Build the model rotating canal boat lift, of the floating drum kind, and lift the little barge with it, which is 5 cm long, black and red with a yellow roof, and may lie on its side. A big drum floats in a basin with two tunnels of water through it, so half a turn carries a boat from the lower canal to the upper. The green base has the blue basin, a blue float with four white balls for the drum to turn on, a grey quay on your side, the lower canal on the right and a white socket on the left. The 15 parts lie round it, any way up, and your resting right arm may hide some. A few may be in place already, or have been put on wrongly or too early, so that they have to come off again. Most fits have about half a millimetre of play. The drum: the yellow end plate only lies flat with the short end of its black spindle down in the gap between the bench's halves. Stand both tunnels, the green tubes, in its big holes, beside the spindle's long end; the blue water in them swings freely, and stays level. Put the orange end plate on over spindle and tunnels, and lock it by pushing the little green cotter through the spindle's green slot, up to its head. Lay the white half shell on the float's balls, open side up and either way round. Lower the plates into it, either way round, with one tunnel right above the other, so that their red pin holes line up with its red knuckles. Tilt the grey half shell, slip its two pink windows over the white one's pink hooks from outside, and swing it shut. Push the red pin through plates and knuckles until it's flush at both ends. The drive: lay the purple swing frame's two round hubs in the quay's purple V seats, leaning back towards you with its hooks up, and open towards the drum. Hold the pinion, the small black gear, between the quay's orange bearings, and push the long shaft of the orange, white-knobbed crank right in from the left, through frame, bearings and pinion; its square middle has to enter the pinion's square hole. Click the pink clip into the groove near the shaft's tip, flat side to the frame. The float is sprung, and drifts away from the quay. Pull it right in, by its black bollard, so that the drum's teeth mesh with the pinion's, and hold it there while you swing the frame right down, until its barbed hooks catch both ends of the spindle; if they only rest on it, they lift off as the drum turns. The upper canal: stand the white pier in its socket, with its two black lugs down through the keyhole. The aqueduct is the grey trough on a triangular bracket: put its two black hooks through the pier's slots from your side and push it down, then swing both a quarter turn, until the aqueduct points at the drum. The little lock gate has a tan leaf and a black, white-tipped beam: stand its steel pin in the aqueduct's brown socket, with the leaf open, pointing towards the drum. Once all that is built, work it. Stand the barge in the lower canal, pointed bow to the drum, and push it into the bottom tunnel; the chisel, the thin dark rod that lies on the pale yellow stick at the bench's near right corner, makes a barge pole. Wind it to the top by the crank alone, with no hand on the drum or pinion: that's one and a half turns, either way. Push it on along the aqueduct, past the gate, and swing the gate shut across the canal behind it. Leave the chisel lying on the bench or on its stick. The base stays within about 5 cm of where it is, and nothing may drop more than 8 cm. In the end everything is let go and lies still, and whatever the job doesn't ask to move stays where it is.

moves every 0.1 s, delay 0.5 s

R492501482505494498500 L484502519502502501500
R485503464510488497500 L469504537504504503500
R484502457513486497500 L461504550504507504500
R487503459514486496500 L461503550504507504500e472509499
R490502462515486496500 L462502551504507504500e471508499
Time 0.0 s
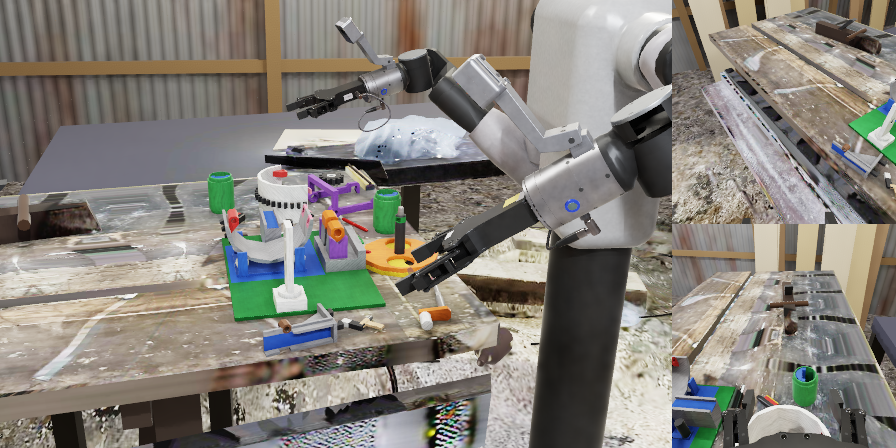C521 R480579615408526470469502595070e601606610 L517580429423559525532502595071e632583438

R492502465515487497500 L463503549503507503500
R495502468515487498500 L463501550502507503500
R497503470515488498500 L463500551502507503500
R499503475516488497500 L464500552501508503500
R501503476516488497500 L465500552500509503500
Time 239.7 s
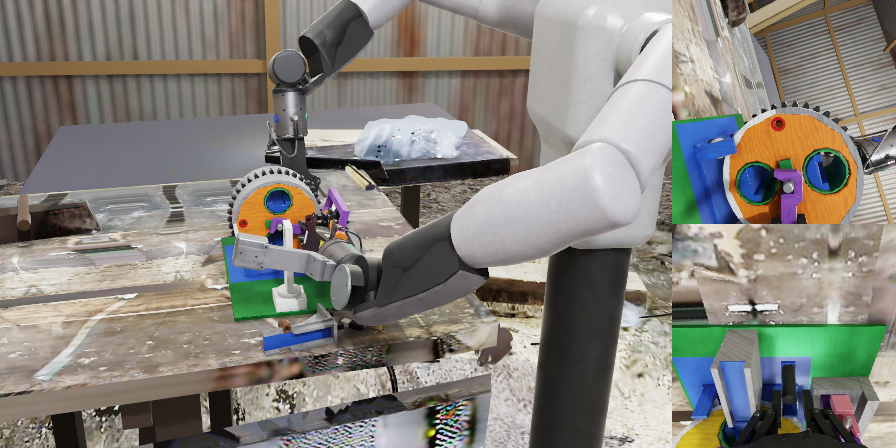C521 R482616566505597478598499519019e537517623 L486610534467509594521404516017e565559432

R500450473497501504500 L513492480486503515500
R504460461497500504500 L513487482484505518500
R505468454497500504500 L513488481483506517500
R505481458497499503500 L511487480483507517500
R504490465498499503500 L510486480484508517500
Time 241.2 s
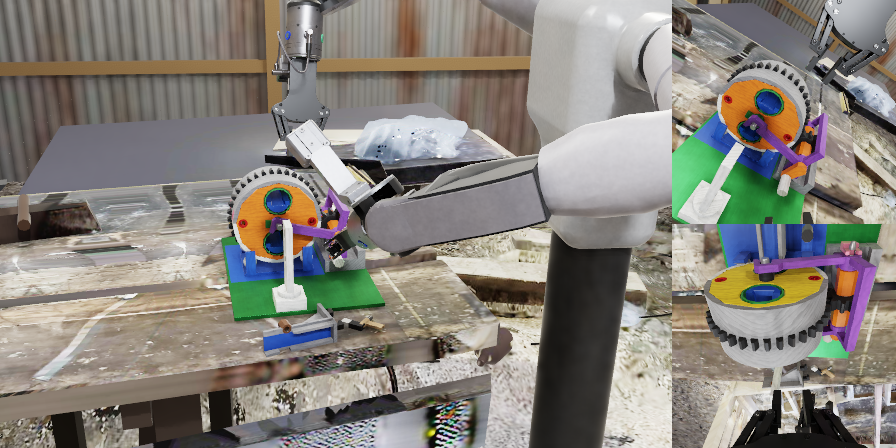C521 R485579537495595469598511516019e541501616 L502602506480546586577453543028e585543417

R501500496 L499494486489519511500
R500500497 L498496486490519511500
L497498487490520510500
L497499488489520510500
L495499490489520510500
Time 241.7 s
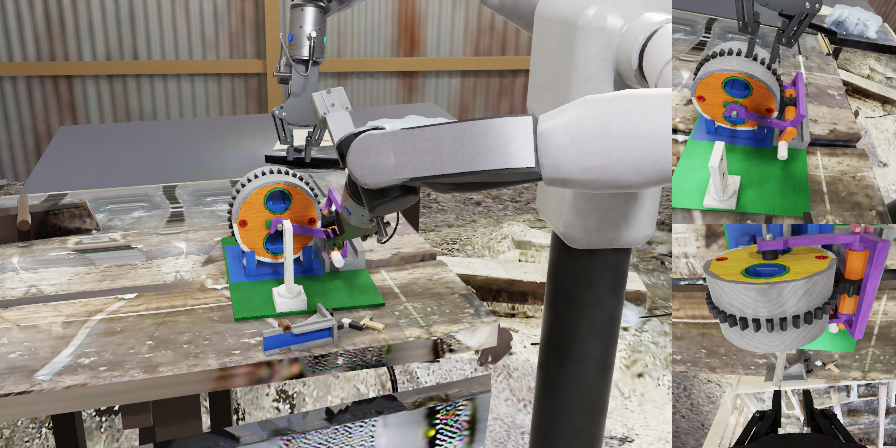C521 R485580531493595469598513516019e540500612 L505599496494564576596484522028e584539417

L495500490490520509500
L494501491490521509500
L494503491490521509500
L494504491489521509500
L493505491488520509500
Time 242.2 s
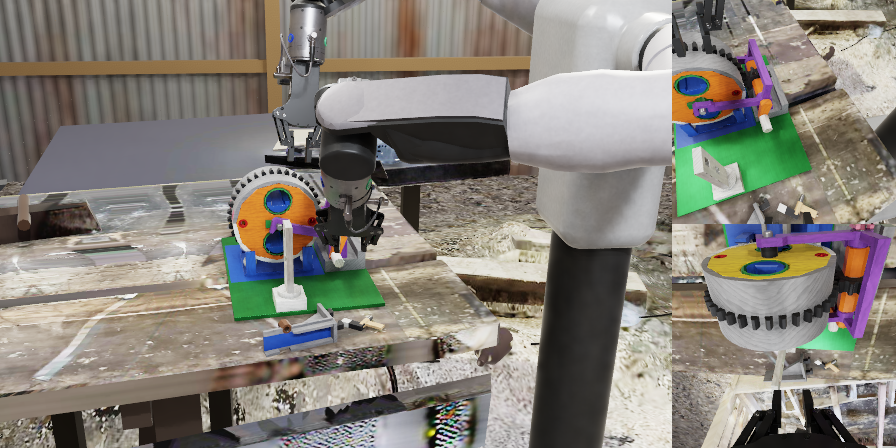C521 R485580531493595469598513516019e540500611 L504598489506578562599503487028e577536420

L492506494489520509500
L492506495489521508500
L492508497489520508500e485483514
L491509497488520509500e486482514
L492510497487520509500
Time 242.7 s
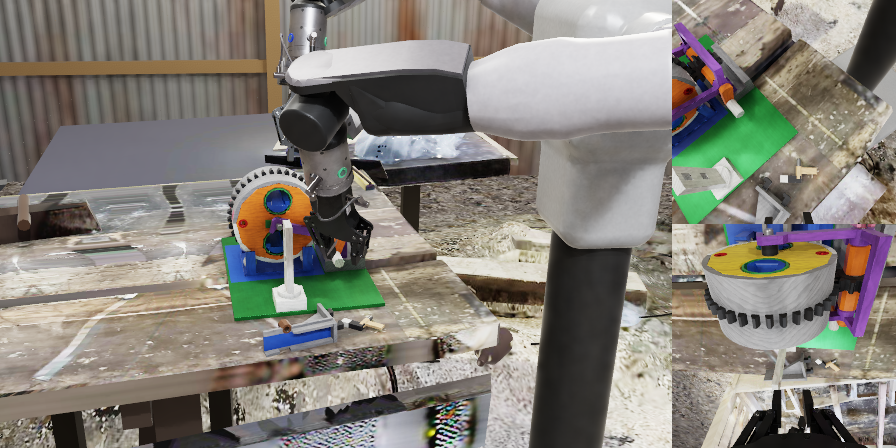C521 R485580530493595469598513516019e540500611 L502600484512589543586513450028e568530425

L492510500487520509500
L494508502490515507500
L497506503493511505500e493485511
L498505502495508503500e495482510
L498503498495506503500
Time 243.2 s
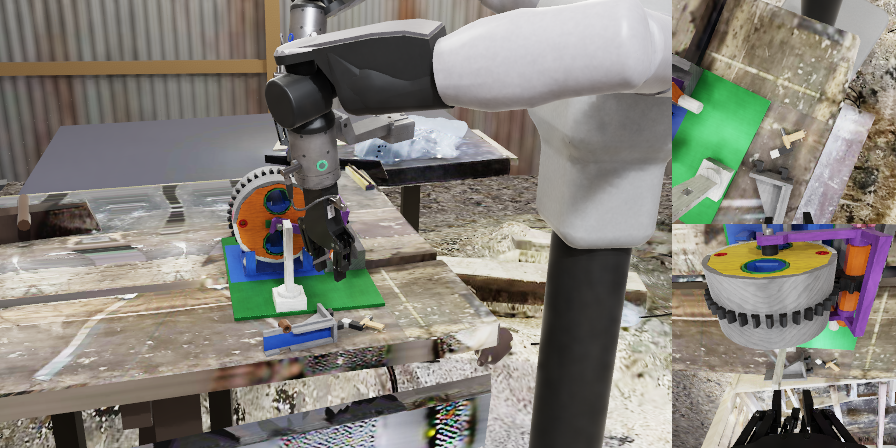C521 R485580530493595469598513516019e540500611 L497605482508598520560511421028e561523431

L498501499497504502500
L500501500498503501500
Le498490506
Le499490505
L500498498
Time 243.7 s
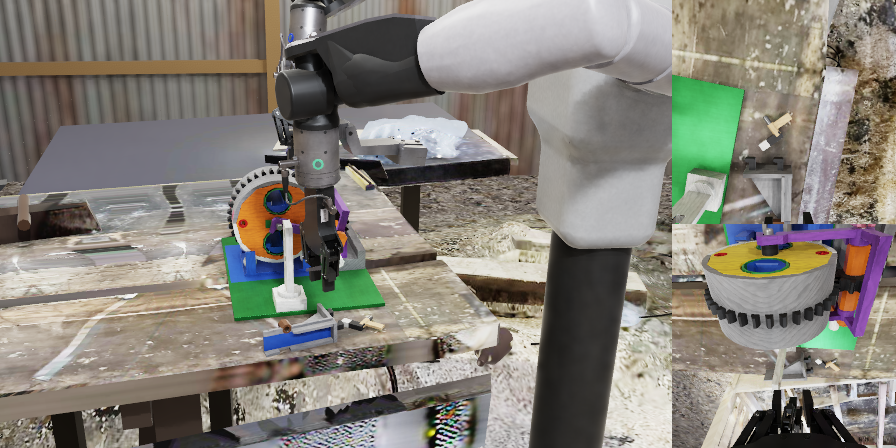C521 R485580530493595469598513516019e540500611 L495609483501600505541504409028e557518436

hold
hold
hold
hold
hold
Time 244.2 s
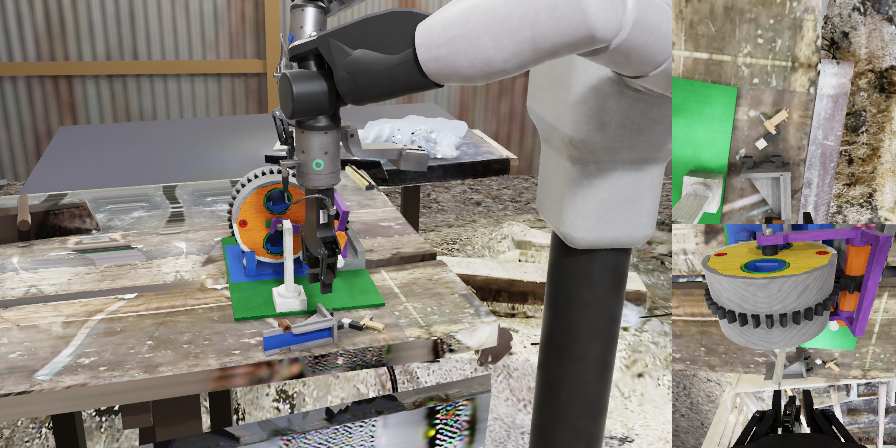C521 R485580530493595469598513516019e540500611 L494610482499600503538503407028e556516438

L500506500
L500512500
L501517500
L500516500
L500514500
L500513500
L500512499
L500511499
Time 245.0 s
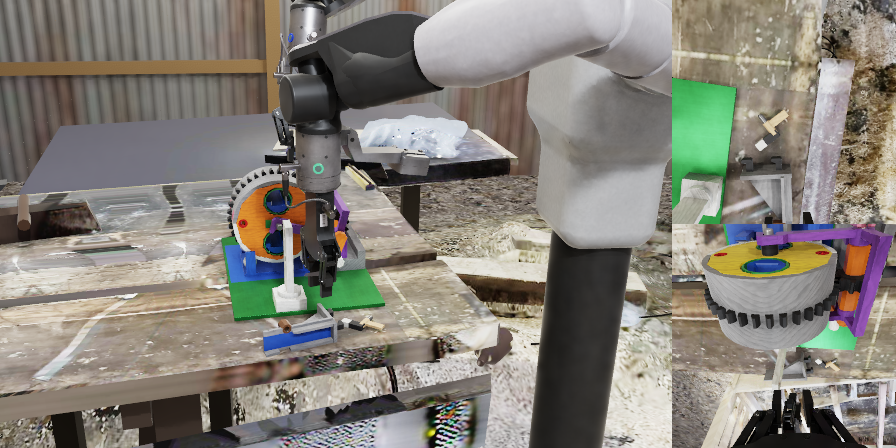C521 R485580530493595469598513516019e540500611 L494612483499600503537503407028e556516438

L500510499
L500509500
L500506500
L500506499
L499507499
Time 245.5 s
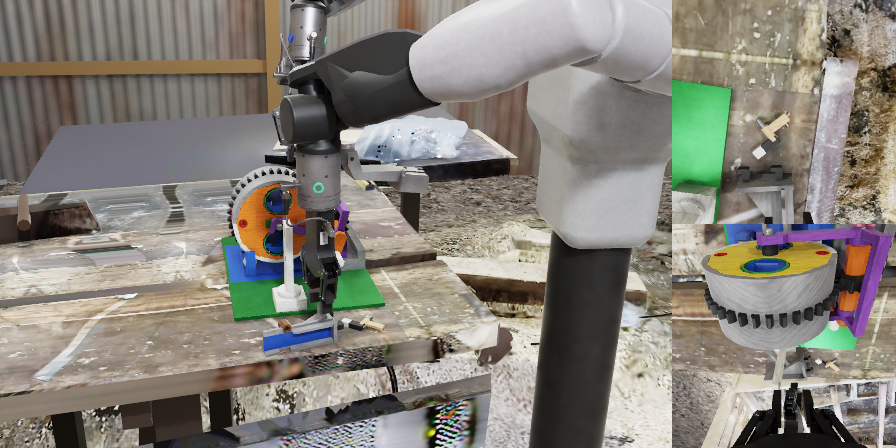C521 R485580530493595469598513516019e540500611 L494618483499600503537503407028e554519439

L500507499
L500506499
L500506499
L500507499
L500506500
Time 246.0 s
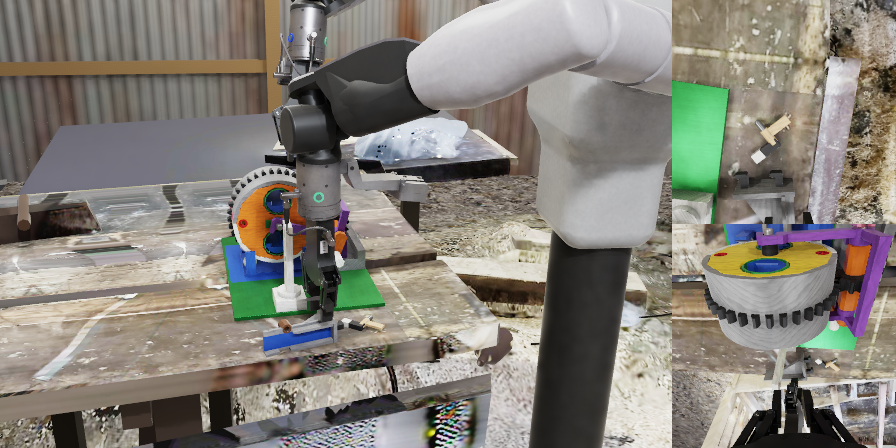C521 R485580530493595469598513516019e540500611 L494621483499600503537503407028e554520439

L499506500
L499506499
L500506499
L500506499
L500505499e500508498
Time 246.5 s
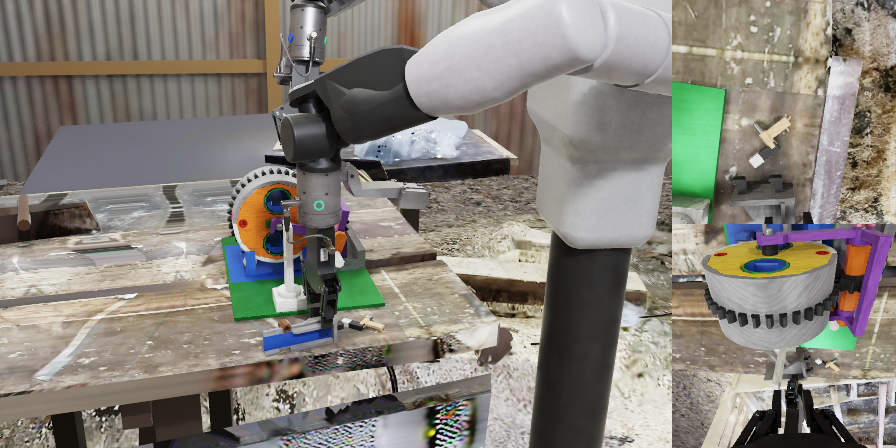C521 R485580530493595469598513516019e540500611 L494624483499600503537503407028e553521440

L500505499500499500486e500508497
L499504500501499500486
L499503499500499500476
L499501499500499500484
L500501499500500500488
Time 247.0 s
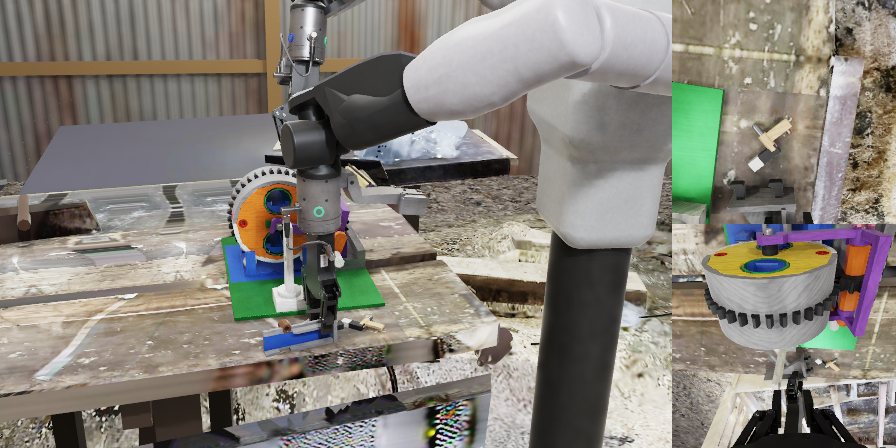C521 R485580530493595469598513516019e540500611 L494626483499600502537503407028e552522440

L500501499500500500489
L500501499500500500489
hold
hold
hold
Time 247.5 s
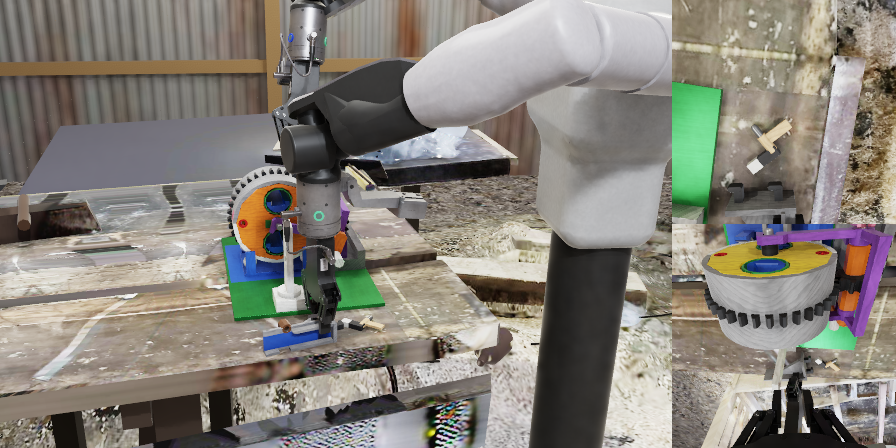C521 R485580530493595469598513516019e540500611 L494627483499600503537503407013e553524439

hold
L500495500
L500489500
L499483500
L498484500
L501488505503498500490
L506491509505496499490
L507492510506495498490
L508492511506495498490
L507493510505495499490
L507492510505495498490
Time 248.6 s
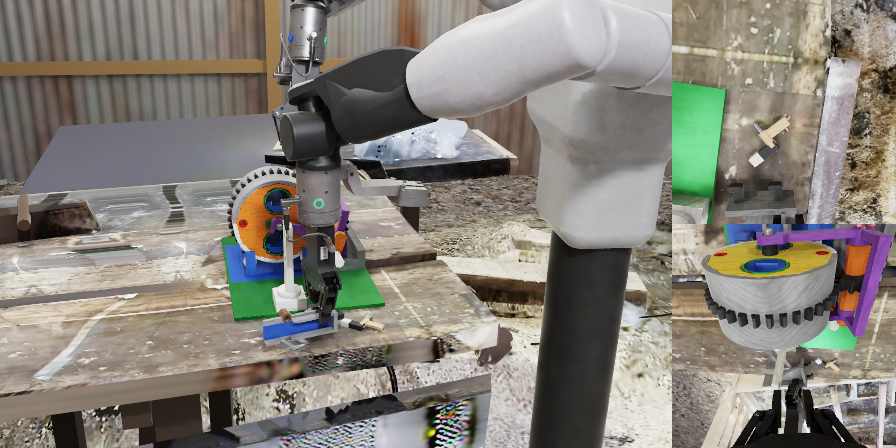C521 R485580530493595469598513516019e540500611 L495622483500600503538503407013e554522439

L507491510505495498490
L506491510505494498490
L507491511505494497490e504493498
L506491510505495498490e503493499
L506491509504495498490
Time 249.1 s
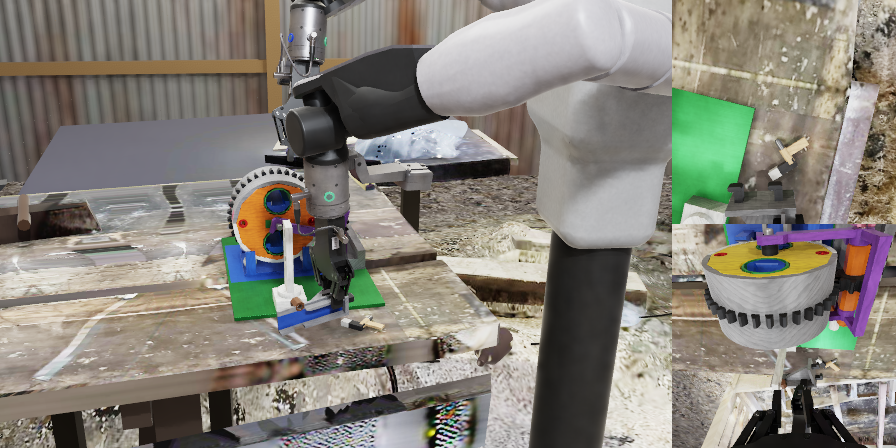C521 R485580530493595469598513516019e540500611 L499619489503599513546511412013e556522436

L507491509505495497490
L507491509505495496490
L506490510504494496490
L505491509503495497490
L505491508504495497490
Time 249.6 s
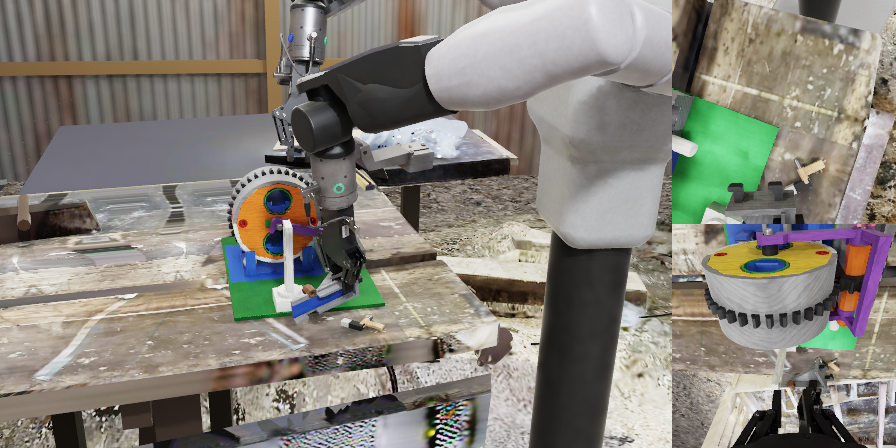C521 R485580530493595469598513516019e540500611 L503615494506597523555516418013e558520434

L505490509504494496490
L506490510504493495490
L506489510504493496490
L504493506503496497490e502493500
L503492506503495497490e501492501
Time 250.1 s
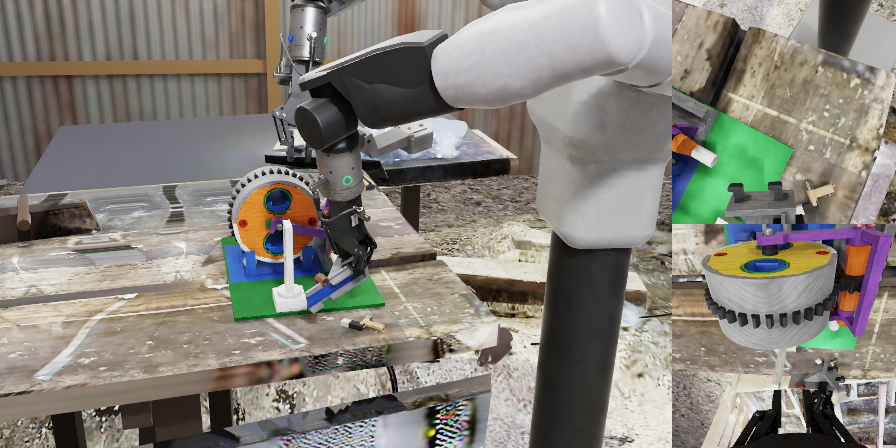C521 R485580530493595469598513516019e540500611 L506612499510594531563518425013e560520433

L504491507503493495490
L506489510504492494490
L505492507503494495490
L504491507503493494490
L505490509503491493490
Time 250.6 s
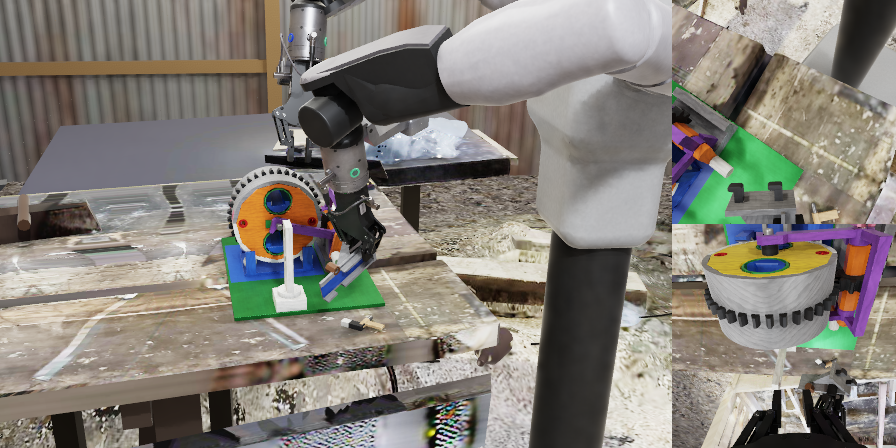C521 R485580530493595469598513516019e540500611 L509608504514591539573518434013e561519432

L505489509504491493490
L505489510504491492490
L504489510504489490490
L504492507503491492490
L503493506503490491490
